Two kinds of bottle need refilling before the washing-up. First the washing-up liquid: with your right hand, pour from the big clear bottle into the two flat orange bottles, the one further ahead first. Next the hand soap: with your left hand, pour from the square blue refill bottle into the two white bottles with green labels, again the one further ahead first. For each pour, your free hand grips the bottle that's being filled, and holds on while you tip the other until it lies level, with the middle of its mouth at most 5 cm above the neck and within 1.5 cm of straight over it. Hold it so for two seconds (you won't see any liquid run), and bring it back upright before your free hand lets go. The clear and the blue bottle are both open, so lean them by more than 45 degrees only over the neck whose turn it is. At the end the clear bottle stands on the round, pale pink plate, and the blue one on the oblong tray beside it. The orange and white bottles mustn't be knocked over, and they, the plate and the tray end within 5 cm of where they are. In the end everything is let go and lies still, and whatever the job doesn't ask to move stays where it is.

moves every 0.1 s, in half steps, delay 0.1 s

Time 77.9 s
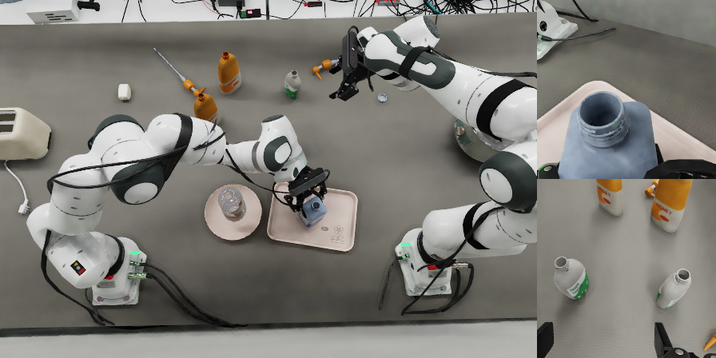C571 R547761417442581504507500600089e623659311 L536803321539566436413503450067e420689328

R497486497 L506498500499496503522
R494490496 L503498501499498503522
R495494497 L501498502499498503522
L496500501499498503515
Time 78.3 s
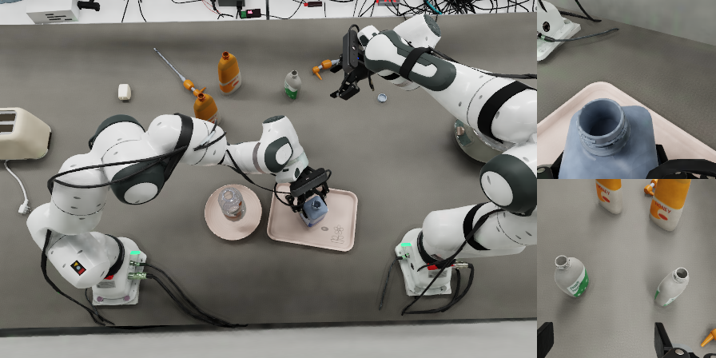C571 R547759416443582505507499600089e622659309 L538802321540566436414503450080e420690328

L490500508
L485496511
R499504503 L475478525
R499504503 L466460536
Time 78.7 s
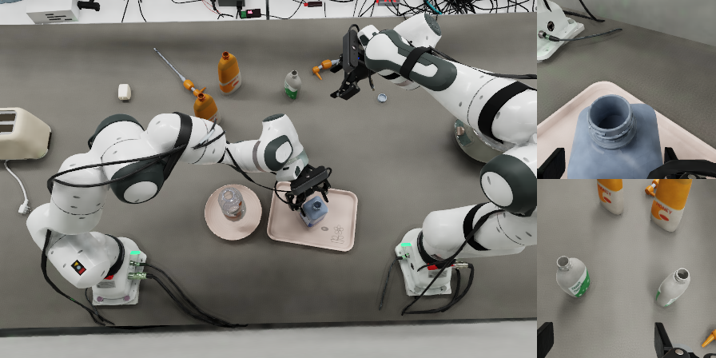C571 R547759416443582504507500600089e622658309 L538802323540566437414503448089e419689329

R499504503 L455438548
R499504503 L447422557
R499504503 L444420554
R499504503 L445426550
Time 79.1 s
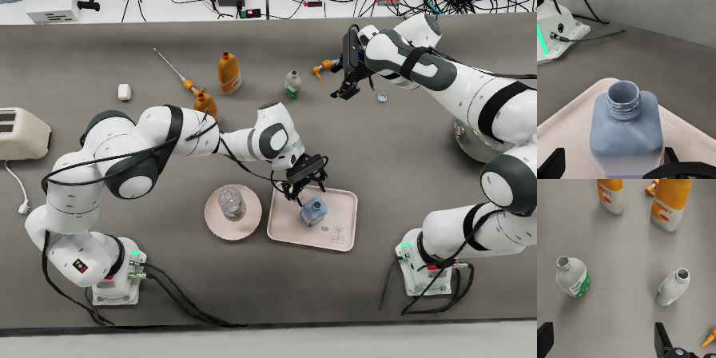C571 R547759416443582504507500600089e622658309 L534795331541566437415503448089e416687330

R499504503 L452446533
R499504503 L460462519
R499502503 L468480504
L473488496
